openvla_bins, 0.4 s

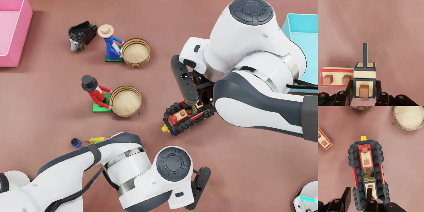R 121 -24 708, -8 37 93, -34 -88 32, 27. L 43 240 802, 4 36 93, -49 82 -30, 32. Camera 896, -2 -36 -93

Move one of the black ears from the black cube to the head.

120 160 103 130 124 167 77 125 115 97 110 157 117 0
